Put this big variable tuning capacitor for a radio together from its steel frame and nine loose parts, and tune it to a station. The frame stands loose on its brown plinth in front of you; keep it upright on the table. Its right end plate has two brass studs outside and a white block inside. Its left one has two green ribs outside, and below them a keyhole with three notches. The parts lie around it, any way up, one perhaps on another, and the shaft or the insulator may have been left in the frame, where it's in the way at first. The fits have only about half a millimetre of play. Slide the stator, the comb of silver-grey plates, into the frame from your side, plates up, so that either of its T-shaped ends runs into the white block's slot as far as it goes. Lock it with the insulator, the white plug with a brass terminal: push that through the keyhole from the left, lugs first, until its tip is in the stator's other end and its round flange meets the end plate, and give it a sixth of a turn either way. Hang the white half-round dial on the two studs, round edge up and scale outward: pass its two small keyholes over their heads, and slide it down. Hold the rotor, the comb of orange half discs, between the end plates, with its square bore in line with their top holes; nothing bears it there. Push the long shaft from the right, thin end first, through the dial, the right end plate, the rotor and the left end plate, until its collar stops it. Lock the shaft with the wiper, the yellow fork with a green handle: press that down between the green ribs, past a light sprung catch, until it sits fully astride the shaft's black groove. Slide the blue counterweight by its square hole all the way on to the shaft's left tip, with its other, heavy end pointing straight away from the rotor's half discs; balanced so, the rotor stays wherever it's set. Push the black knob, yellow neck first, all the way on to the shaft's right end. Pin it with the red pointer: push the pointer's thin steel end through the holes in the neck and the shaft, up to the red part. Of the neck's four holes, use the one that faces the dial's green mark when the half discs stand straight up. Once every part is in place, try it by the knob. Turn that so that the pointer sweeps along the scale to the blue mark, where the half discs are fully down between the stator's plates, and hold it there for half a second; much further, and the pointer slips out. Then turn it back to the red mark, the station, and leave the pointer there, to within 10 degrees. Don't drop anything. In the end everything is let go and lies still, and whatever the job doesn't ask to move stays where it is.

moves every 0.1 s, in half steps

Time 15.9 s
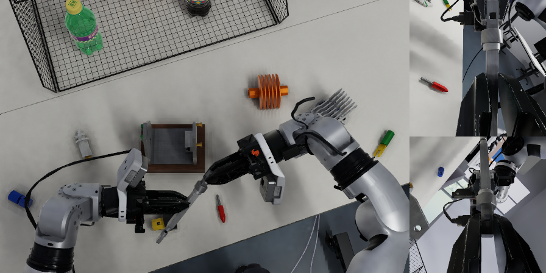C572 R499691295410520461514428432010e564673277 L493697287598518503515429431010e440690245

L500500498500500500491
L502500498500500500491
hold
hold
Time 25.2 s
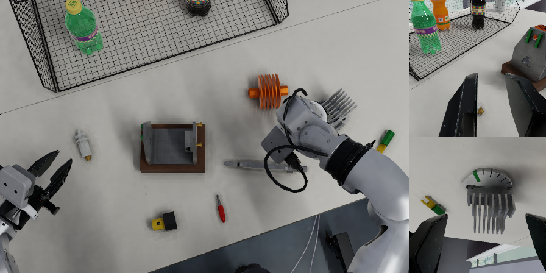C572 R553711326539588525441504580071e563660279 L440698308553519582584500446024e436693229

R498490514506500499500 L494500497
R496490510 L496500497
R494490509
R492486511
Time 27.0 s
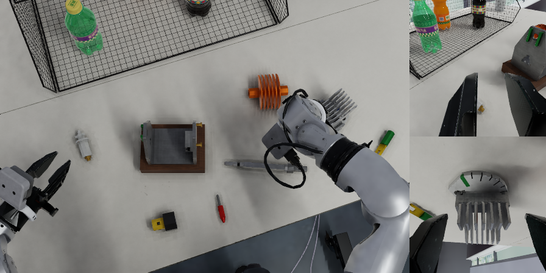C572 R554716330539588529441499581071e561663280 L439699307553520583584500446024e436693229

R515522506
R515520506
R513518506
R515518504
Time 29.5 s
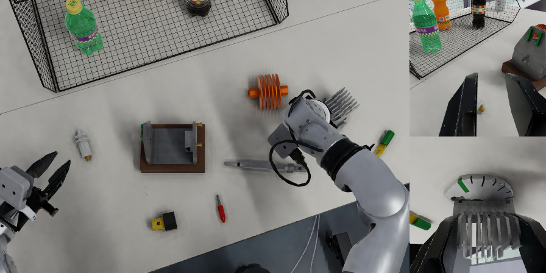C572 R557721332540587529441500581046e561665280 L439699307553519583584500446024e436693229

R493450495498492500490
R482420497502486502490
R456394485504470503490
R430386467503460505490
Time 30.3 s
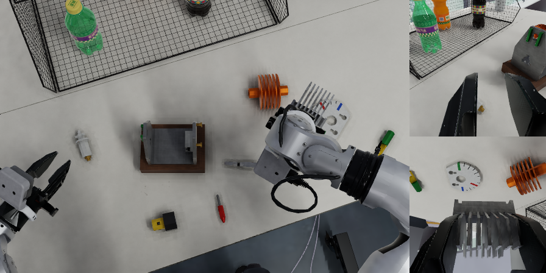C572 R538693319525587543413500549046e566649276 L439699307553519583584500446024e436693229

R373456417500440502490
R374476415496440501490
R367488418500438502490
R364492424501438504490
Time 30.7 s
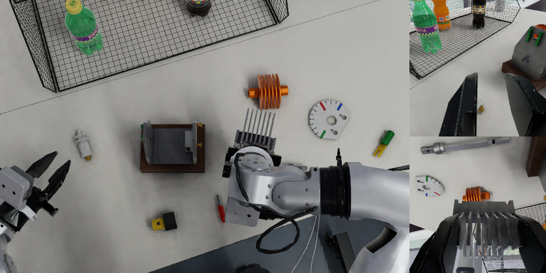C572 R519690306511588547402502519046e559644278 L439699307553519583584500446024e436693229

R366512428501456504490e398476518
R368524437503476505490e374478512
R382550455503494505490
R397570474
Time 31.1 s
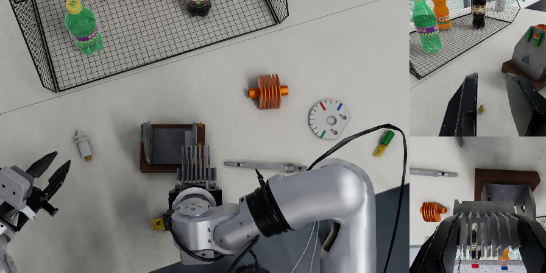C572 R494698292501588547400503496046e537643281 L439699307553519583584500446024e436693229

R422564506503508507490
R441556529505506505490e438528492
R469536542505506505490e471514493
R483526534
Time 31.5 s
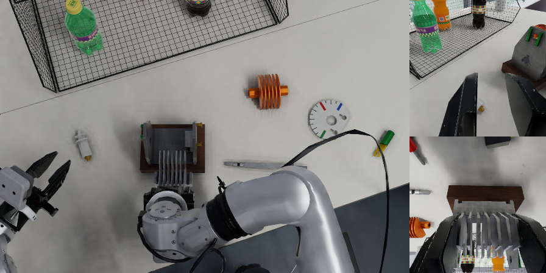C572 R485709295501588547400501499046e525650280 L439699307553519583584500446024e436693229

R493516533
R491514531
R491504521
R490494513506498503490
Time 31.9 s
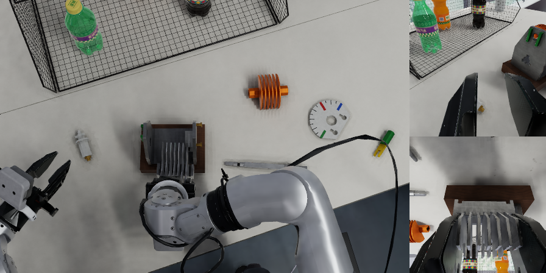C572 R486712299502588547400501501046e526652281 L439699307553519583584500446024e436693229

R491492505504496503490
R491492503
R491490503
R491490505
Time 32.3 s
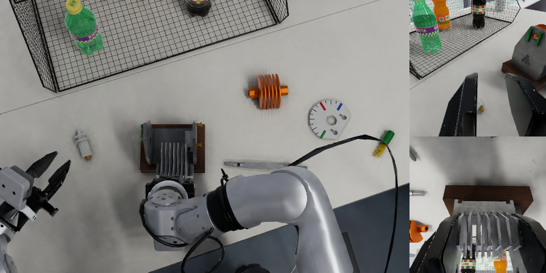C572 R486712299501588547400501500046e526652281 L439699307553519583584500446024e436693229

R491490505
R493492503
R494494501
R496496499
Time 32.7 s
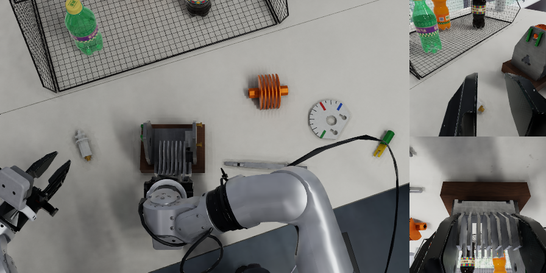C572 R485711300500588548400500499046e526651281 L439699307553519583584500446024e436693229

hold
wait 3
R499498504502498500490
R497496508502494500490
R498498514502494500490
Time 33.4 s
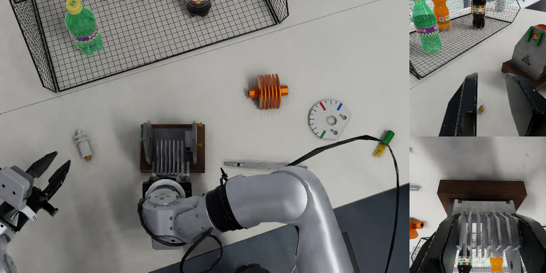C572 R484711300498588548400500497046e526651281 L439699307553519583584500446024e436693229

R501500518
R503500521
R505502521
R505502521
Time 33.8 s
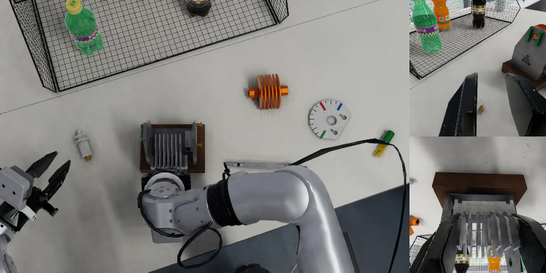C572 R483710303497587549400500495046e526651281 L439699307553519583584500446024e436693229

R505504519
R506504515
R506504511
R507504509
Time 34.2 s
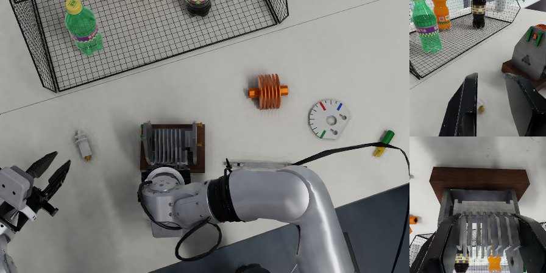C572 R483710305497587549400500495046e526651281 L439699307553519583584500446024e436693229

R506504511
R506504511
R506504511
R507504509
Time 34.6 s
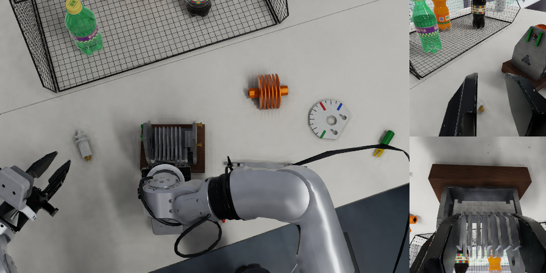C572 R483710306497587549400500495046e526651281 L439699307553519583584500446024e436693229

R506504511
R507504509
R507502509
R505502509
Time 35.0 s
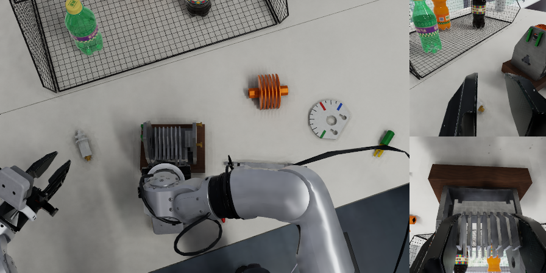C572 R483710306497588548400500494046e526651281 L439699307553519583584500446024e436693229

R505502509
R505502507
R507502507
R505502507
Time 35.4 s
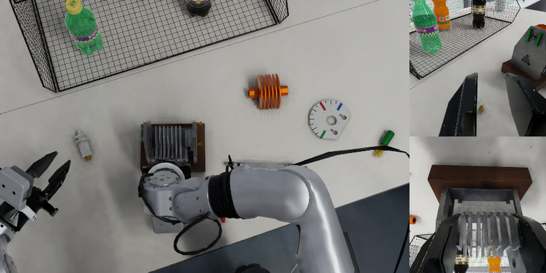C572 R483711306497588548400500495046e526651281 L439699307553519583584500446024e436693229

R505500505
R505500505
R504498503
hold
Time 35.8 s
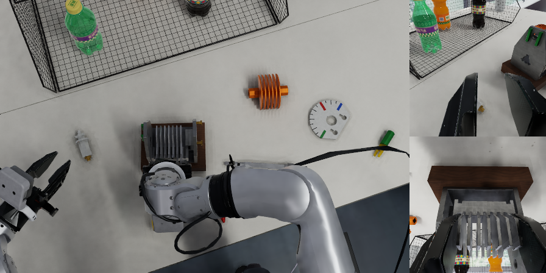C572 R484711307497587548400500496046e527652281 L439699307553519583584500446024e436693229

hold
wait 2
R504498499500498500490
R507498495500494500490
R505500497
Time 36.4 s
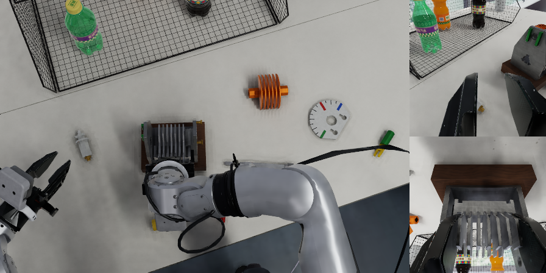C572 R485710307497587549400499495046e528651281 L439699307553519583584500446024e436693229

R501500496
hold
R498502498
R498502502
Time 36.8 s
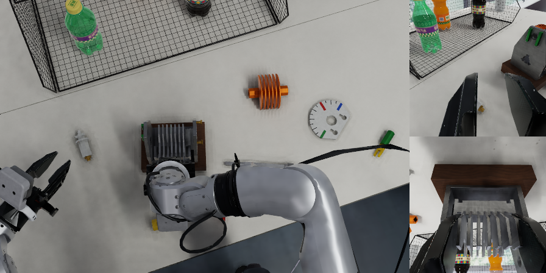C572 R485710307496587549400499494046e528651282 L439699307553519583584500446024e436693229

R497502504
hold
hold
R498502498
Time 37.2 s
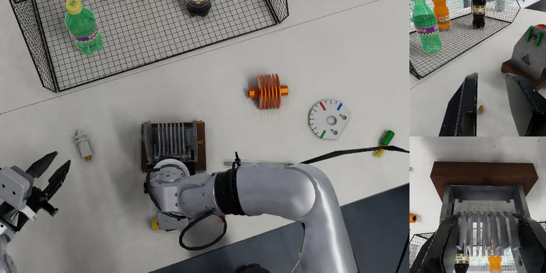C572 R485710308496587549400499494046e528651282 L439699307553519583584500446024e436693229

R496502497
R497502495
R499502496
R499500496
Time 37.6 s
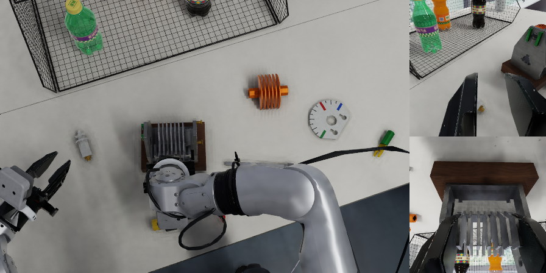C572 R485711308497587549400500494046e528651281 L439699307553519583584500446024e436693229

R499502496
R499500496
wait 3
R499500506
R500502512
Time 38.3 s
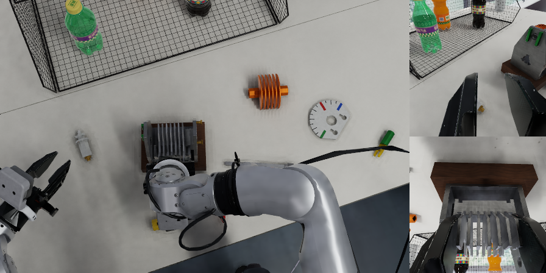C572 R485711308497587549400500493046e528651281 L439699307553519583584500446024e436693229

R499500518
R501500520
R501502516
R501500516
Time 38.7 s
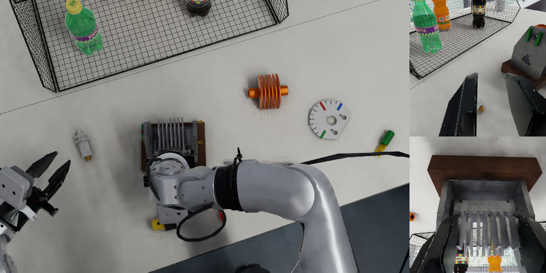C572 R485710310496588548400500493046e528651282 L439699307553519583584500446024e436693229

R501500518
R500500514
R501500516
R501500518
